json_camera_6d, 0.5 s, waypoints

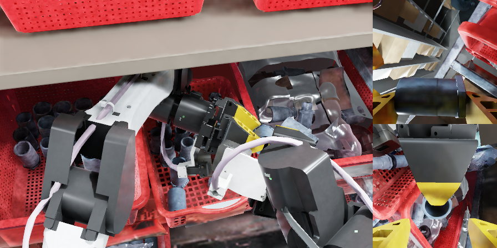R 125 48 665, -7 -40 92, 26 -89 -37, 53. L 112 22 725, 93 35 -9, 20 -29 94, 57. Camera 738, 0 -67 -74
{"right": {"position": [0.125, 0.048, 0.665], "rotation": [-0.962, -0.217, -0.166, 0.264, -0.892, -0.366], "gripper": 0.053}, "left": {"position": [0.112, 0.022, 0.725], "rotation": [-0.300, 0.893, 0.337, 0.196, -0.288, 0.937], "gripper": 0.057}}

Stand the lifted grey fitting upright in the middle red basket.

{"right": {"position": [0.120, 0.036, 0.692], "rotation": [-0.965, -0.198, -0.171, 0.249, -0.892, -0.377], "gripper": 0.054}, "left": {"position": [0.112, 0.023, 0.725], "rotation": [-0.300, 0.893, 0.335, 0.196, -0.286, 0.938], "gripper": 0.043}}
